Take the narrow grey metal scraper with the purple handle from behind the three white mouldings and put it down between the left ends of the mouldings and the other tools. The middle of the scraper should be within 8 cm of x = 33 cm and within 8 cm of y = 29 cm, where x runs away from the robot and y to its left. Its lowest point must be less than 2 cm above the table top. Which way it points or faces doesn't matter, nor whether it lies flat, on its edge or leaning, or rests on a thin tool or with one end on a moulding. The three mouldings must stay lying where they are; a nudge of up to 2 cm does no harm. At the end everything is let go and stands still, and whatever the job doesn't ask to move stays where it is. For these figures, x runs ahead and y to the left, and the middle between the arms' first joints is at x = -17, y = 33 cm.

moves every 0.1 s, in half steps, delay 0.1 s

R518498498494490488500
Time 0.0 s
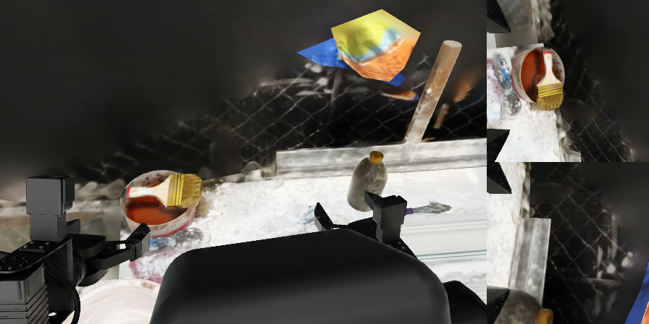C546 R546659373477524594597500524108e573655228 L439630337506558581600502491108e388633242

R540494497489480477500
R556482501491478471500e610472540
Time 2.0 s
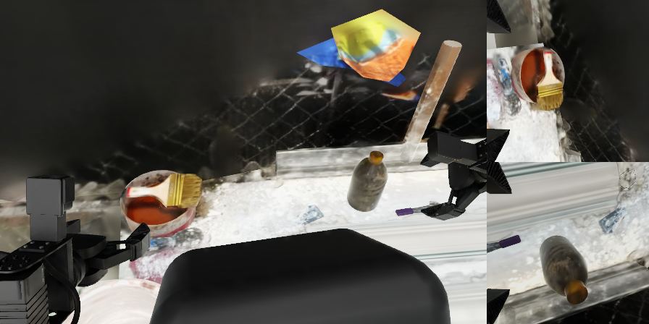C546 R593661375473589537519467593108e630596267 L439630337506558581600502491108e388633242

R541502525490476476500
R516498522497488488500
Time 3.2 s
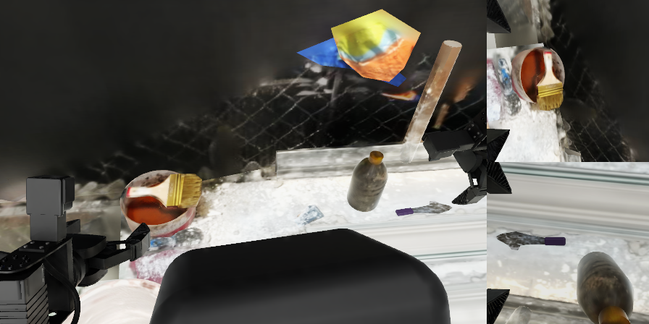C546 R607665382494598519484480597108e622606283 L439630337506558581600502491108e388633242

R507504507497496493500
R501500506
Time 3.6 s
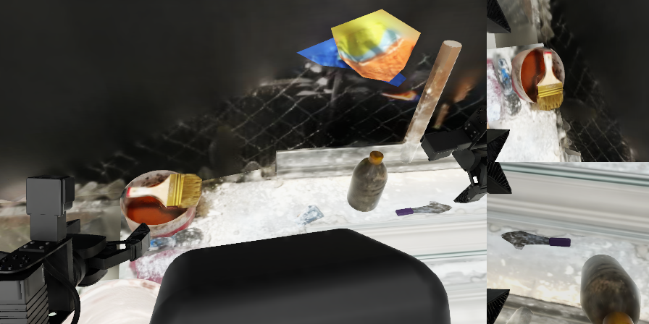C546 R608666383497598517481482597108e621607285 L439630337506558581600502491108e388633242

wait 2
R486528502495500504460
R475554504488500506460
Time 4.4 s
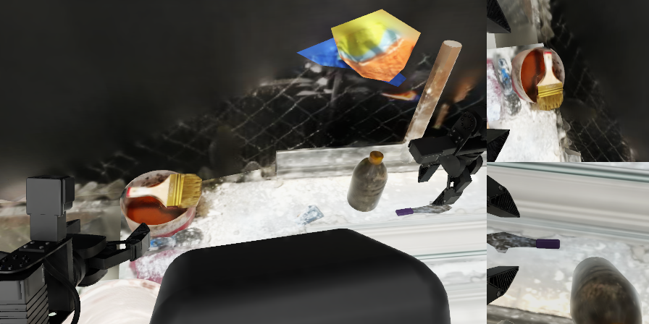C546 R604676384493599510483489598057e616612290 L439630337506558581600502491108e388633242

R490524503495500504476
R493518503496500502489e495494511
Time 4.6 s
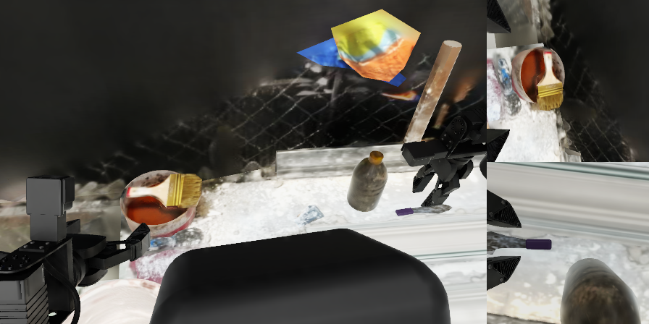C546 R602680384492599507483492598034e613613292 L439630337506558581600502491108e388633242

R493520503e493494513
R496520502497500500500
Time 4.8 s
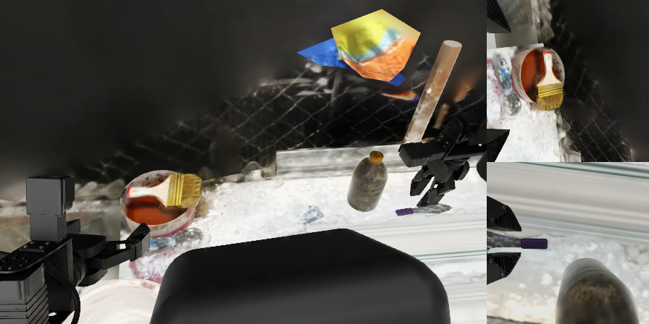C546 R601682384491599506483493598028e613613293 L439630337506558581600502491108e388633242

R496518502496502502500
R494516501
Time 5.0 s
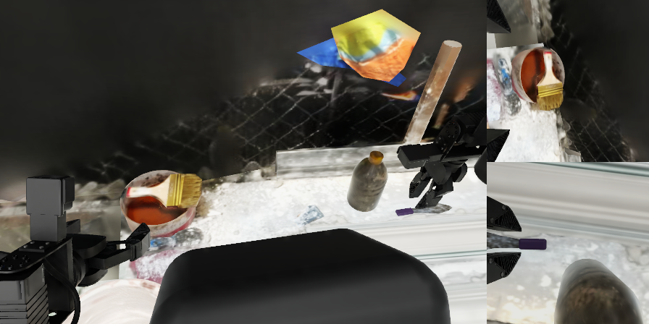C546 R600684385490599505483494598028e612613294 L439630337506558581600502491108e388633242

R494514501497500500500
R494514501
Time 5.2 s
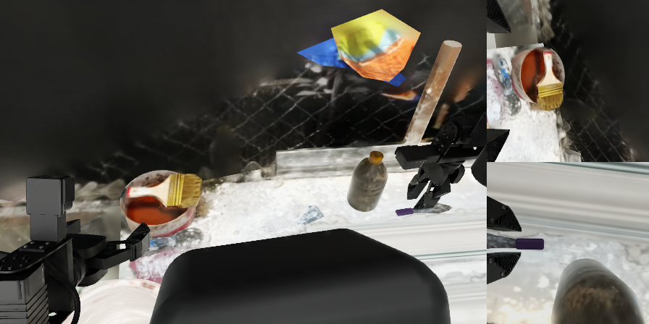C546 R600685385490599504484495599028e611614295 L439630337506558581600502491108e388633242

R494514501496500502500
R496510502
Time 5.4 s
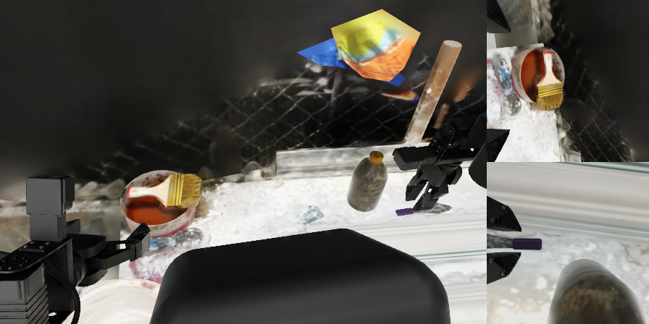C546 R599687385490599503484496599028e610614296 L439630337506558581600502491108e388633242

R499504502
hold
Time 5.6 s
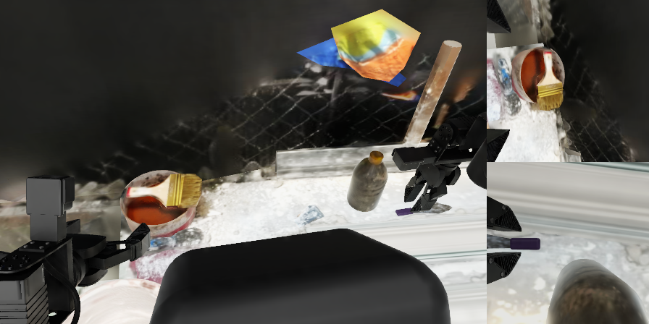C546 R599688385489599502484497599028e609614297 L439630337506558581600502491108e388633242

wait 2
R500506500
R500512500
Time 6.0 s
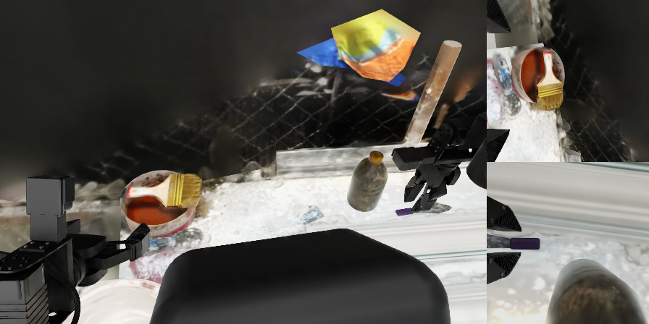C546 R599688385489599502484497599028e609615297 L439630337506558581600502491108e388633242

R499512502
R498514499
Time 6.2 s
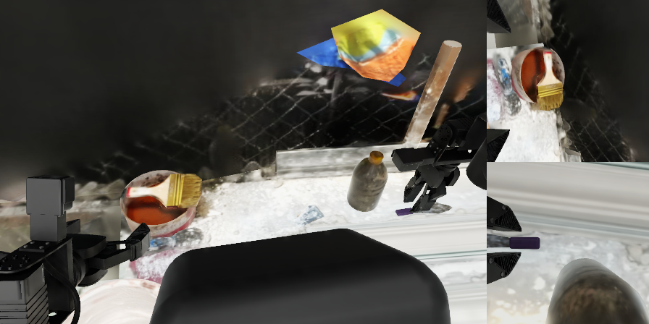C546 R599689385489599502484496599028e609615297 L439630337506558581600502491108e388633242

R497514500
R498512499
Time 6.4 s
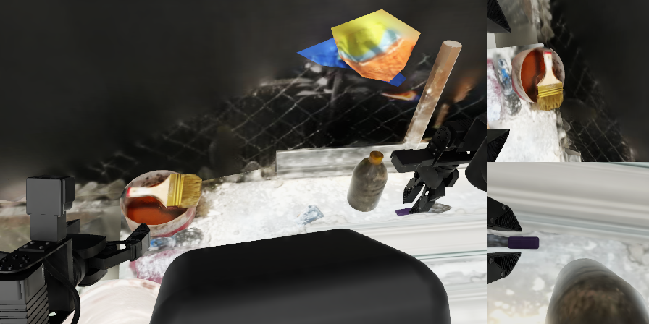C546 R599690385489599502484496599028e608615297 L439630337506558581600502491108e388633242

R498514499
R498516499
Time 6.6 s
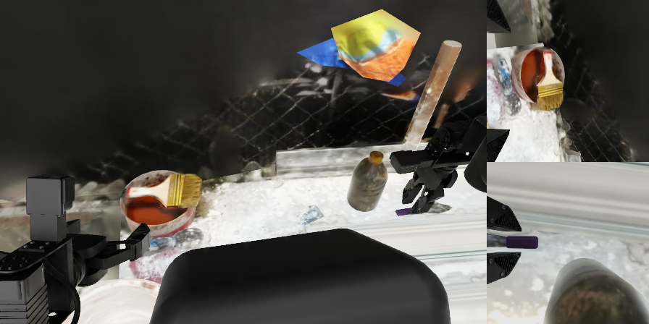C546 R599691385489599502484496599028e608615297 L439630337506558581600502491108e388633242

R497516498
R500514497
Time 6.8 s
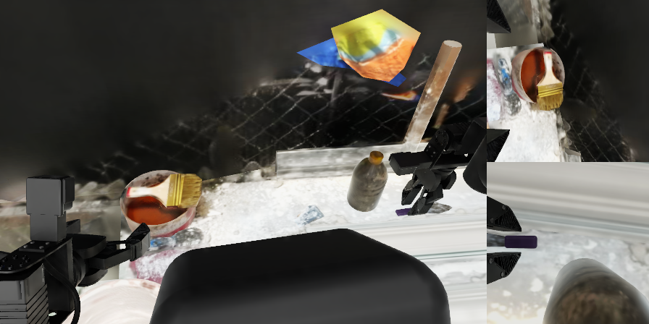C546 R599692386489599502484496599028e607616298 L439630337506558581600502491108e388633242

R500514497
R500514497
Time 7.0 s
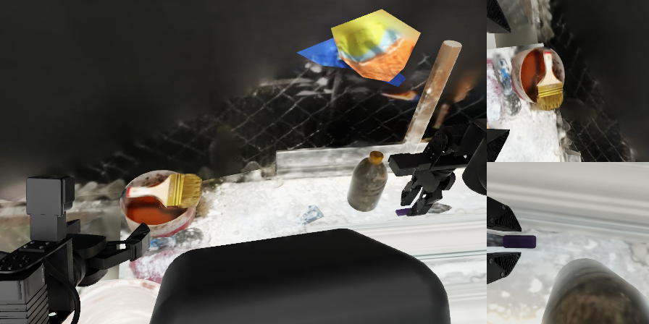C546 R599693386489599502484496599028e607616298 L439630337506558581600502491108e388633242

R500500500
hold
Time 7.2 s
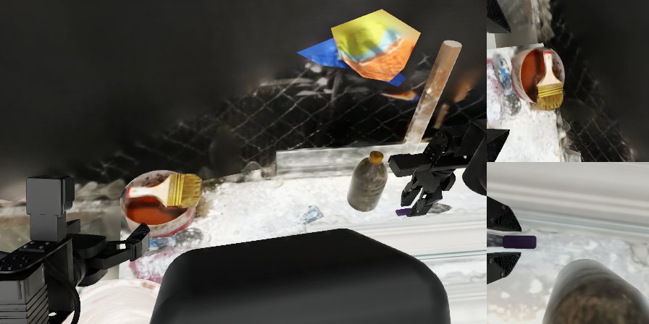C546 R599693385489599502484496599028e607616298 L439630337506558581600502491108e388633242

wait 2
R500502503
R498504506
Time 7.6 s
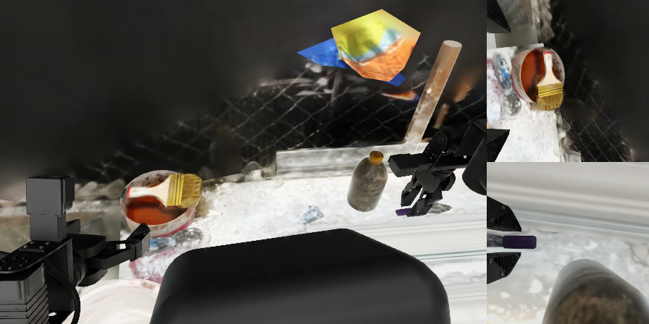C546 R599693386489599502484497599028e607616298 L439630337506558581600502491108e388633242

R498506506
R500500500
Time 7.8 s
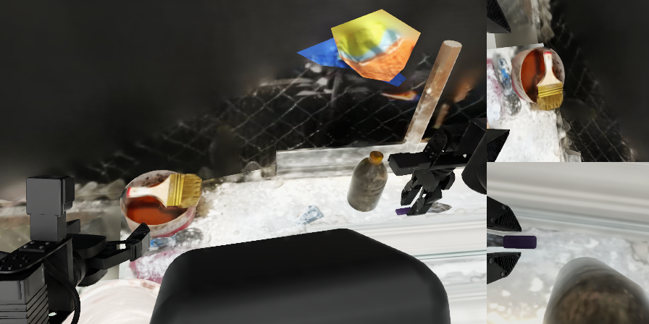C546 R599693386489599502484497599028e606616299 L439630337506558581600502491108e388633242

R500500500
hold
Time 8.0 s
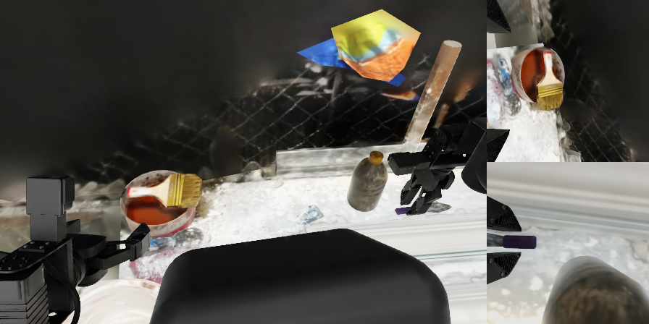C546 R598693386489599502484496599028e606616299 L439630337506558581600502491108e388633242

hold
hold
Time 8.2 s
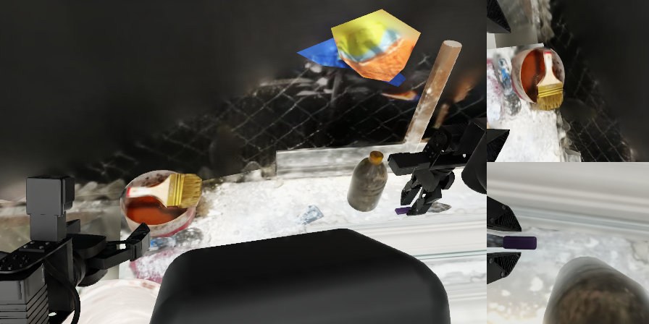C546 R599693386489599502484497599028e606616299 L439630337506558581600502491108e388633242

hold
R500500507
R499498512
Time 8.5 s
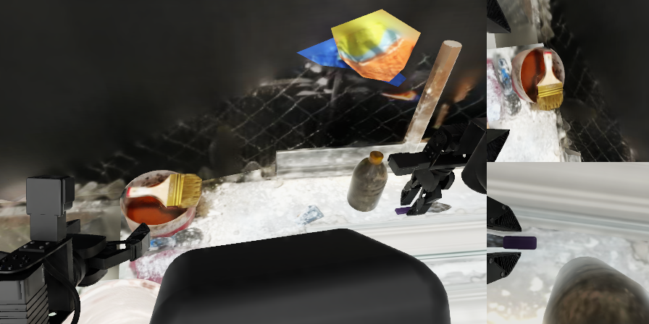C546 R599693386489599502484497599028e606616299 L439630337506558581600502491108e388633242

R499498512
R499500509
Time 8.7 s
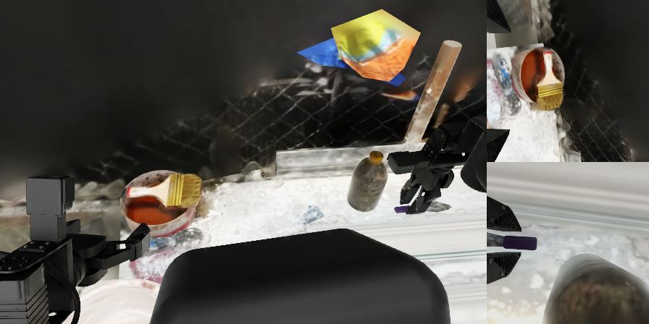C546 R599693388489599502484497599028e605616300 L439630337506558581600502491108e388633242

R498502506
R500500500
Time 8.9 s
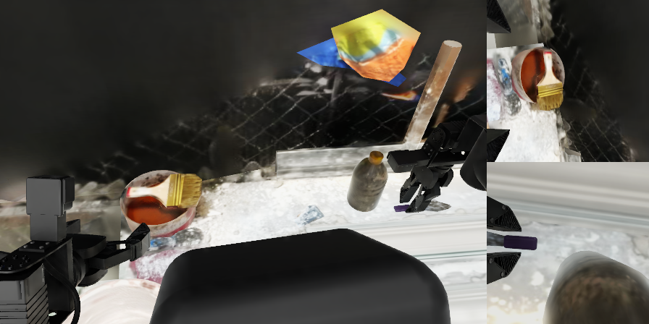C546 R599693388489599502484497599028e604615301 L439630337506558581600502491108e388633242

R500500500
hold
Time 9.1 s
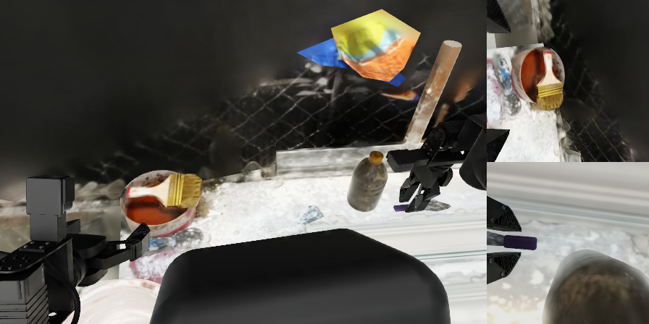C546 R598693389489599502484496599028e604615301 L439630337506558581600502491108e388633242

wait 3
R495500496
R490498493
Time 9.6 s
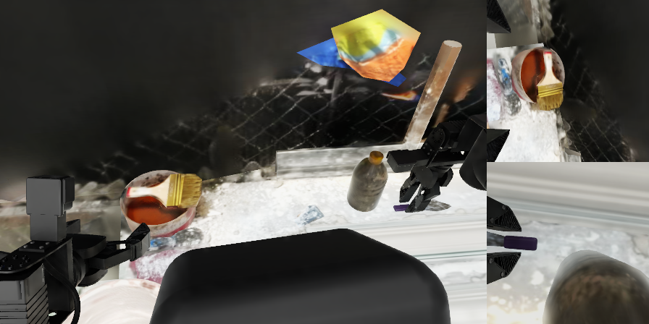C546 R598693389489599502484496599028e604615301 L439630337506558581600502491108e388633242

R493500493
R499504494
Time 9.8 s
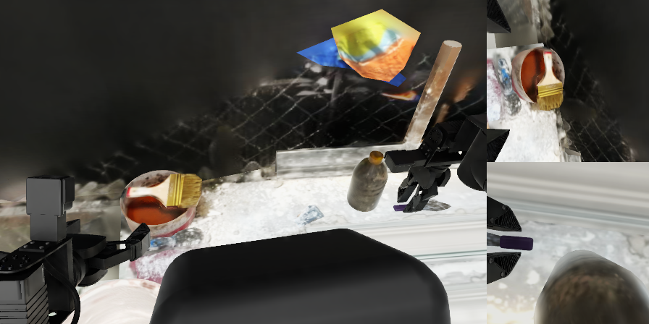C546 R597693388489599502483496599028e604616301 L439630337506558581600502491108e388633242

R501506496
R501506498
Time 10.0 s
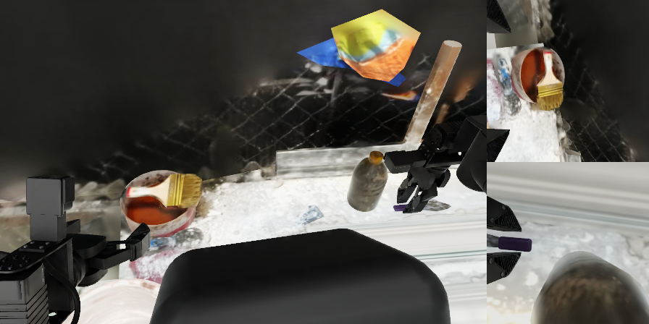C546 R597693388489599502483496599028e604616300 L439630337506558581600502491108e388633242

R501506498
R501508498
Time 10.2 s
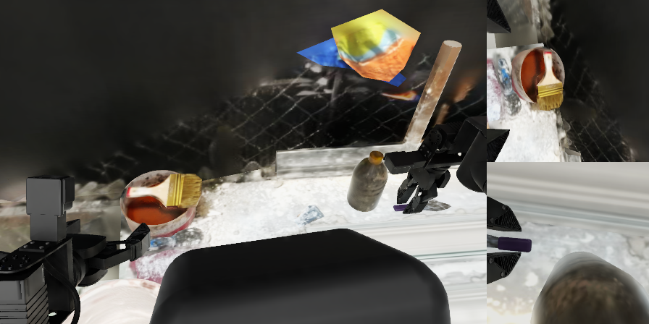C546 R597693388489599502483496599028e604616300 L439630337506558581600502491108e388633242

R501510498
R500512497
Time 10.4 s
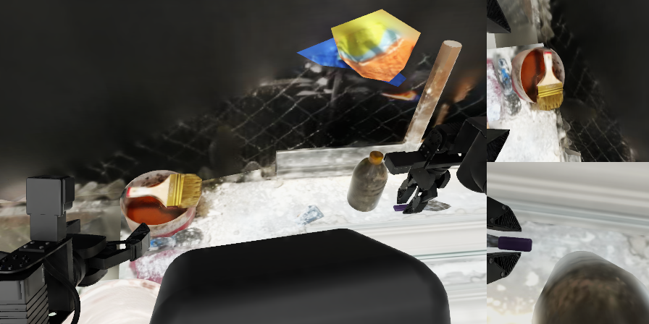C546 R597694388489599502484496599028e604616300 L439630337506558581600502491108e388633242

R500510497
R500510497
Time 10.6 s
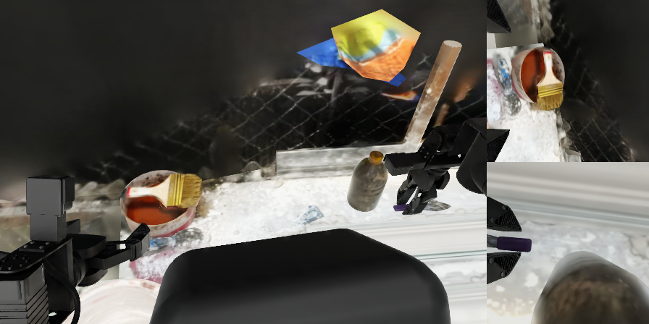C546 R597695388489599502484496599028e604616300 L439630337506558581600502491108e388633242

R501510498
R500500500
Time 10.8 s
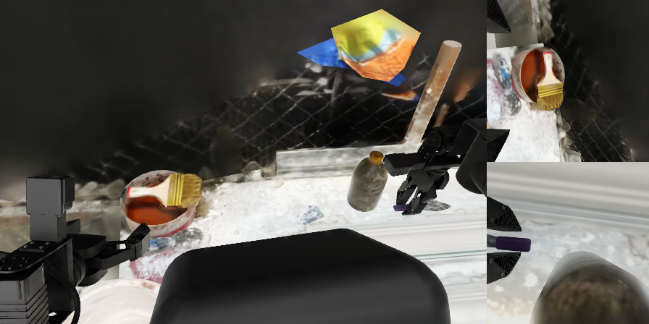C546 R597695388489599502484496599028e604616301 L439630337506558581600502491108e388633242

hold
hold
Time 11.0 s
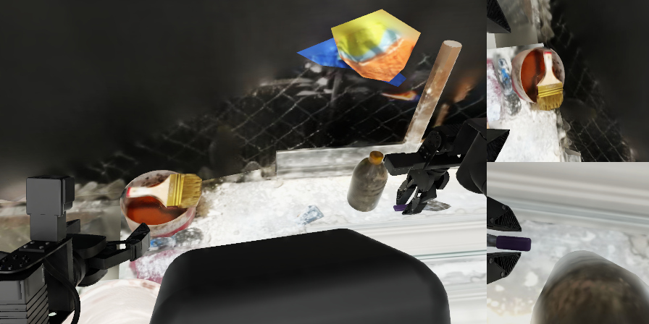C546 R597695388489599502484496599028e604616301 L439630337506558581600502491108e388633242

hold
R500502500500500500472
R500502500500500500472
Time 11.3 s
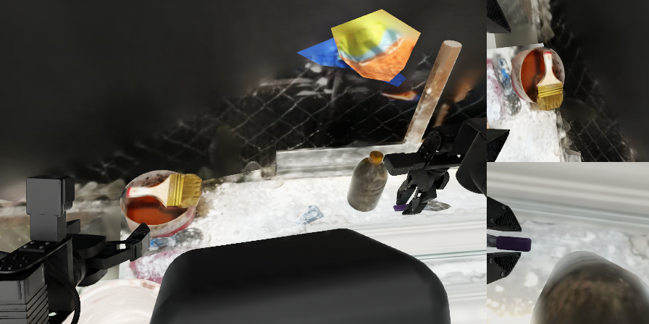C546 R597695388489599502484496599023e604616301 L439630337506558581600502491108e388633242

R500502500500500500481
R500502500500500500482
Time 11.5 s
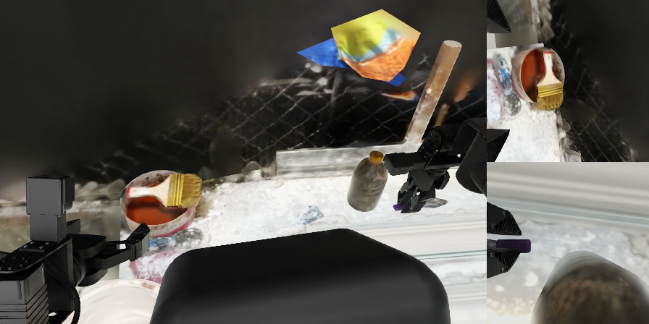C546 R597695388489599502484496599018e604616301 L439630337506558581600502491108e388633242

R500502500500500500483
R500502500500500500483
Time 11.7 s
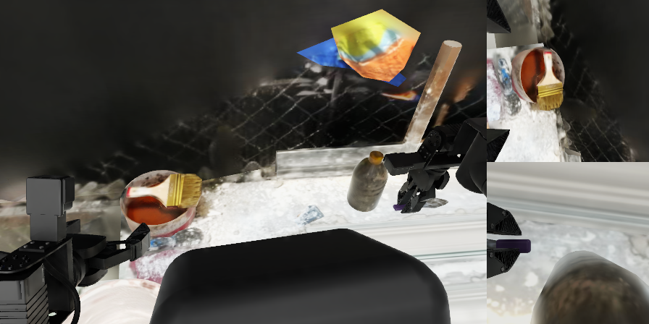C546 R597695388489599502484496599018e604616300 L439630337506558581600502491108e388633242

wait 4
R500460483
R500420463
R494424454
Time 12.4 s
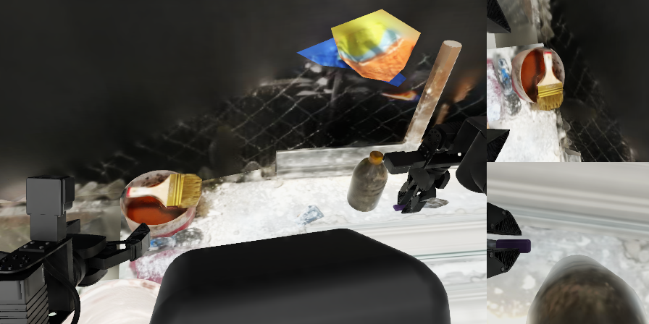C546 R596690385489599501484497599018e607616298 L439630337506558581600502491108e388633242

R483454445
R475470440
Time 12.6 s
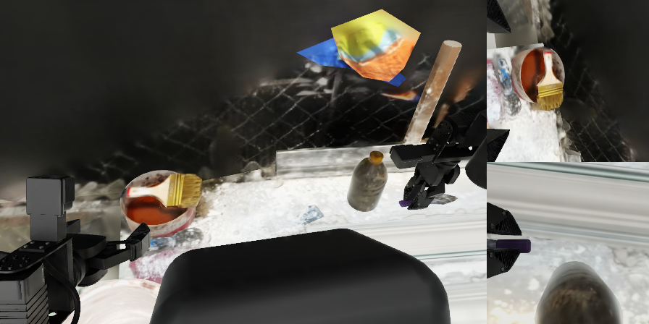C546 R595683381489599502484496599018e613614292 L439630337506558581600502491108e388633242

R464478447
R450488456
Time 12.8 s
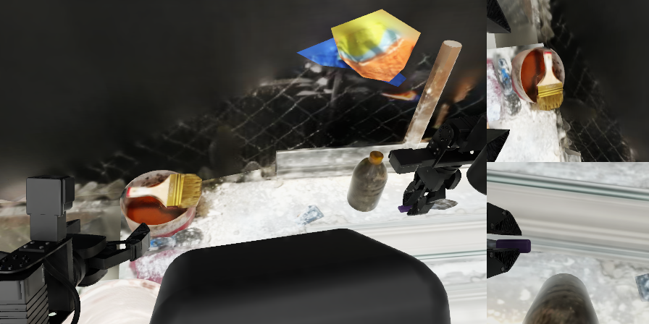C546 R592680375489599502484496599018e617613288 L439630337506558581600502491108e388633242

R442492458e517486483
R437494467e510488493
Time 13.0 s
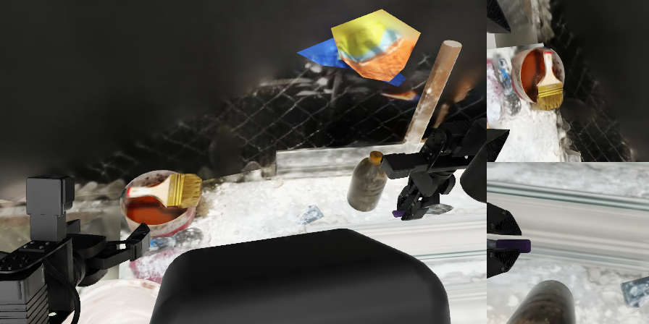C546 R586679371489599502484496599018e618612285 L439630337506558581600502491108e388633242

R436496476
R428496483
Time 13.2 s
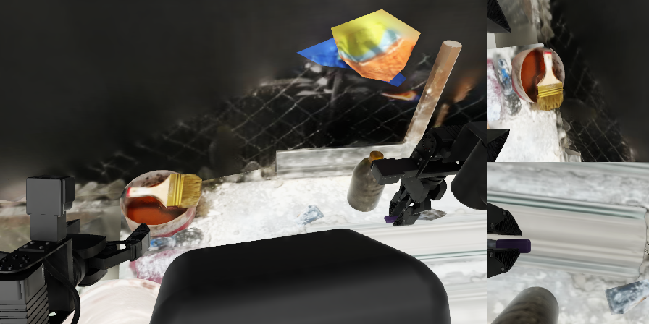C546 R580679367489599502485497599018e619612285 L439630337506558581600502491108e388633242

R455496490
R455496494
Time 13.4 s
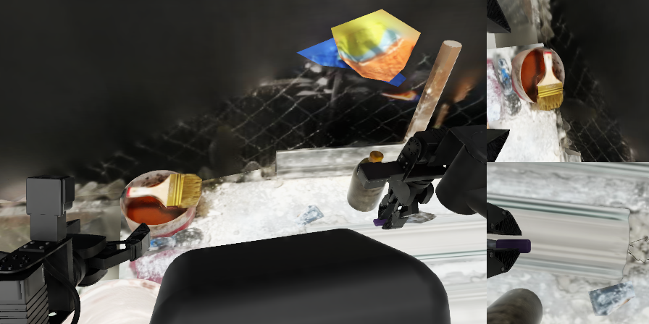C546 R573679366489599502484497599018e618613286 L439630337506558581600502491108e388633242

R442496498
R420498494
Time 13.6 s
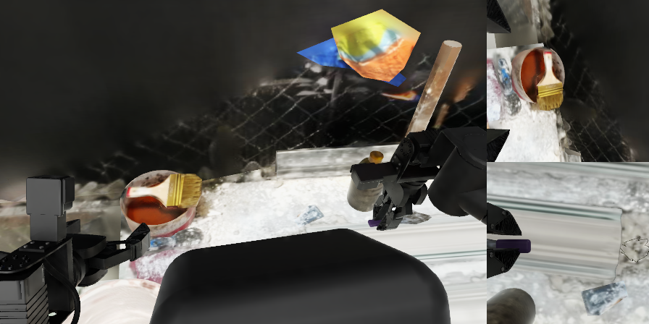C546 R569679365490599502485497599018e616614287 L439630337506558581600502491108e388633242

R452496498e489496519
R454496499e489492522
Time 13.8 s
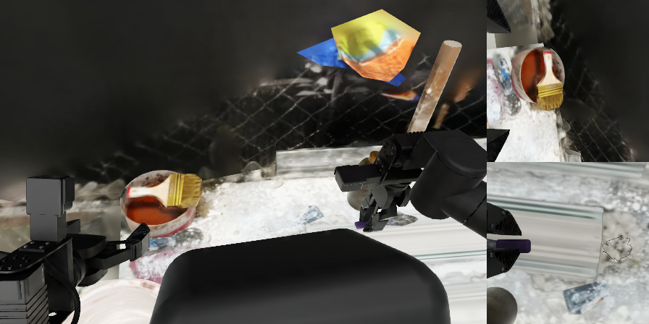C546 R562679364489599501484497599018e614616289 L439630337506558581600502491108e388633242

R446496503
R423498501
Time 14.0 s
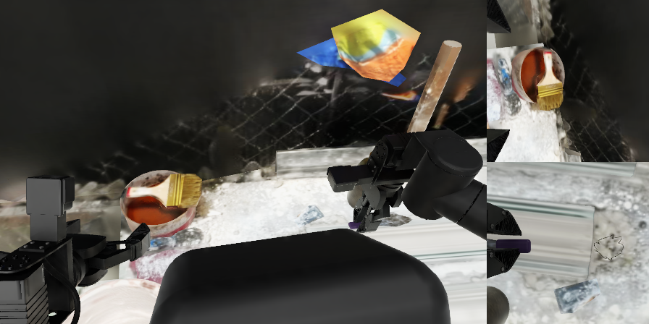C546 R558679364490599502485497599018e612616292 L439630337506558581600502491108e388633242

R453498500
R453496503
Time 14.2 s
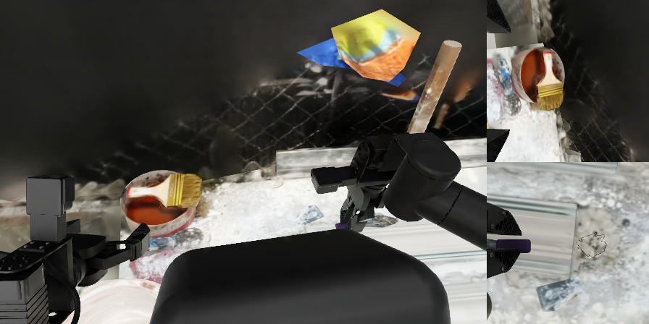C546 R551679364489599502484497599018e609618295 L439630337506558581600502491108e388633242

R441498507e470494535
R423500504e462492542
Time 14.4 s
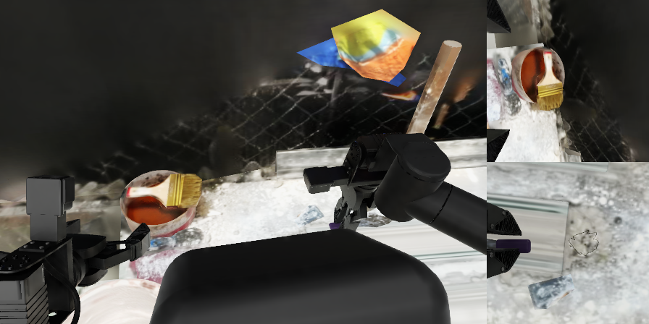C546 R546679364489599502484497599018e606618297 L439630337506558581600502491108e388633242

R459496505
R457498508
